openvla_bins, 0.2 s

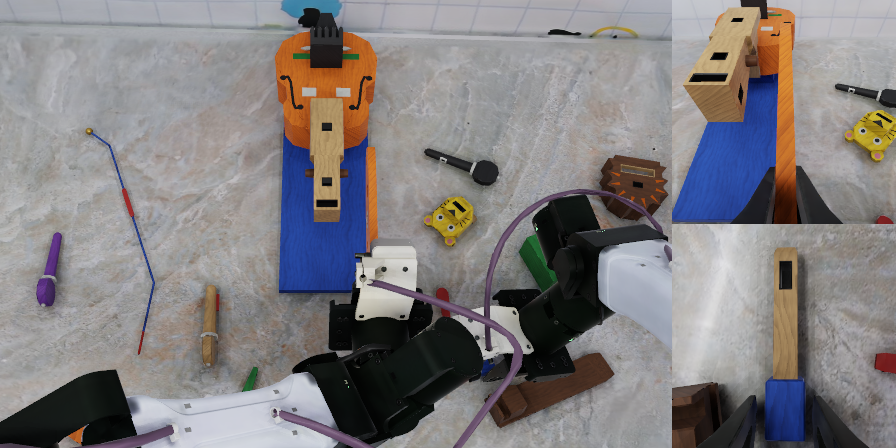R 178 164 850, -45 54 71, -26 -84 48, 29. L 41 47 794, -2 -68 74, 100 0 3, 9. Camera 841, 2 -47 -88

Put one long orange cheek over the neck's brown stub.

137 125 110 119 130 128 92 133 122 109 154 130 156 0
